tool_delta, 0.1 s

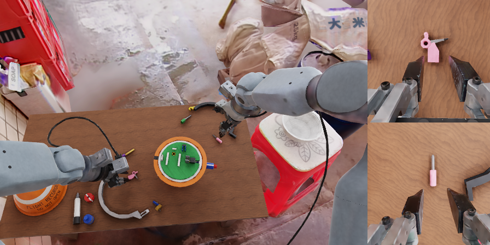R 157 863 445, -14 99 2, 73 9 68, 30. L -209 898 284, 36 92 18, 40 3 -92, 29. Camera 1381, 0 87 50, 100 0 0

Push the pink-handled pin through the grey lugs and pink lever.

R500500500500500500499 L490498495501518499501
